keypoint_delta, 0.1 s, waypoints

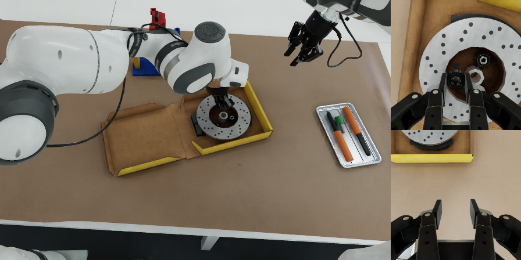R 334 667 642, -32 94 -10, -29 0 96, 42. L 112 774 535, 18 98 11, 52 0 -85, 28. Camera 837, 3 87 49, 100 -4 0

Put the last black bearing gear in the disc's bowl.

R500500500501500496499500505 L497501497484500523513500475
